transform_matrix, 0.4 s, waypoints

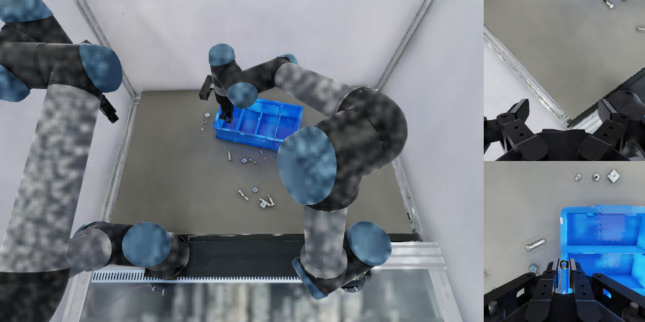R 477 91 168, 0 0 -100, 97 -26 0, 12. L 314 409 415, 1 -2 -100, -64 -77 1, 85. Camera -150 12 967, 48 3 -88, 0 -100 -4
right matrix: 0.257 0.966 -0.002 0.477 0.966 -0.257 0.001 0.091 0.000 -0.002 -1.000 0.168; gripper: 0.012
left matrix: 0.769 -0.640 0.006 0.314 -0.640 -0.769 -0.016 0.409 0.015 0.008 -1.000 0.415; gripper: 0.085

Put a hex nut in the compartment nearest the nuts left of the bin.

right matrix: 0.257 0.966 -0.001 0.553 0.966 -0.257 0.000 0.099 0.000 -0.001 -1.000 0.046; gripper: 0.000
left matrix: 0.769 -0.640 0.006 0.314 -0.640 -0.769 -0.015 0.409 0.014 0.008 -1.000 0.415
